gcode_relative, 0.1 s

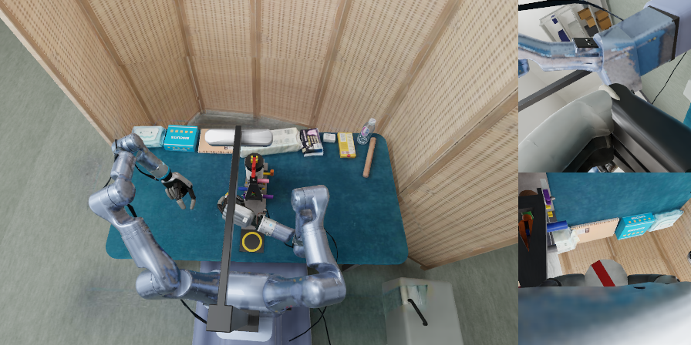R 319 78 322, 77 32 -56, -16 94 31, 42, tips -11 99 123, -23 130 147, -29 85 92, -45 83 82, -60 78 70. L 276 235 323, -85 -51 -15, 35 -32 -88, 44, tips -1 90 121, 15 125 145, 19 65 66, 34 65 59, 50 71 53. Camera -83 -48 1322, 46 2 -89, 5 -100 0

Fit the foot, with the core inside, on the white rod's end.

T1 G91 G1 X2.9 Y-8.0 Z1.2 A1.4 B0.7 C-1.1 S0.0
T2 G91 G1 X0.0 Y0.0 Z0.0 A0.0 B0.0 C0.0 S50.4
